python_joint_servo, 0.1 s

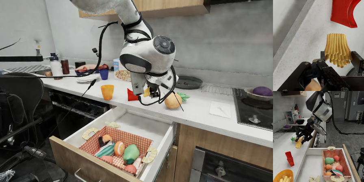R joints -20 22 25 -115 65 154 -21, 695 107 289, 47 55 -69, 35 60 71, 52. Camera 173 -346 551, 64 68 -36, 73 -69 -1
arm.servo_j([-0.346, 0.383, 0.442, -2.013, 1.133, 2.692, -0.360])
arm.gripper.move(0.052)

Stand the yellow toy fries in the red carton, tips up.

arm.servo_j([-0.382, 0.371, 0.476, -2.034, 1.077, 2.693, -0.831])
arm.gripper.move(0.012)
